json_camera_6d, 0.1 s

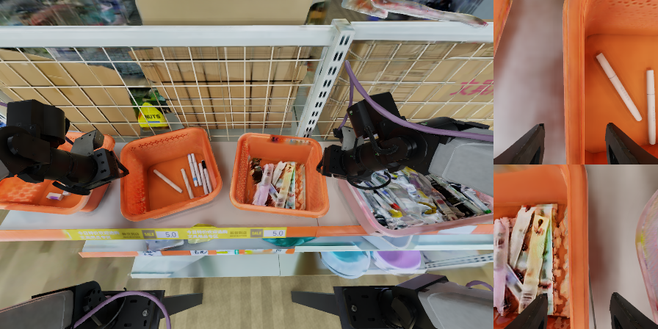R 213 14 514, -18 20 96, 97 21 13, 42. L -337 27 505, 9 18 98, 92 -38 -2, 42. Camera 562, 0 -53 -85
{"right": {"position": [0.213, 0.014, 0.514], "rotation": [0.178, -0.957, 0.229, 0.968, 0.212, 0.132], "gripper": 0.042}, "left": {"position": [-0.337, 0.027, 0.505], "rotation": [-0.372, -0.905, 0.204, 0.923, -0.384, -0.018], "gripper": 0.042}}

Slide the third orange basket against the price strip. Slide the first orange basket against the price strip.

{"right": {"position": [0.208, 0.027, 0.539], "rotation": [0.181, -0.957, 0.225, 0.968, 0.214, 0.131], "gripper": 0.042}, "left": {"position": [-0.333, 0.038, 0.530], "rotation": [-0.374, -0.906, 0.197, 0.923, -0.384, -0.013], "gripper": 0.042}}
